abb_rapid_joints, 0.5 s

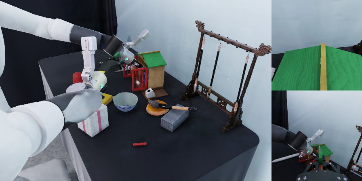R joints 47 66 -84 -114 47 -26 -18, 459 -88 270, 74 66 11, 64 -75 15, 9. L joints -63 8 74 -42 -87 23 34, 697 84 78, 74 -2 -67, -3 -100 0, 68. Camera 178 -813 621, 38 75 -54, 90 -45 0
T_ROB_R: MoveAbsJ [47.4,65.7,-83.6,-114.2,47.0,-26.2,-18.4], vmax, fine, tool0;
T_ROB_R: g_MoveTo 8.7;
T_ROB_L: MoveAbsJ [-63.4,7.8,74.0,-42.3,-86.6,23.5,34.3], vmax, fine, tool0;
T_ROB_L: g_MoveTo 68.1;

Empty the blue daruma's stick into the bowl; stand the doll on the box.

T_ROB_R: g_MoveTo 0.0;
T_ROB_L: MoveAbsJ [-64.0,7.0,74.2,-40.5,-86.4,23.9,33.1], vmax, fine, tool0;
T_ROB_L: g_MoveTo 46.8;
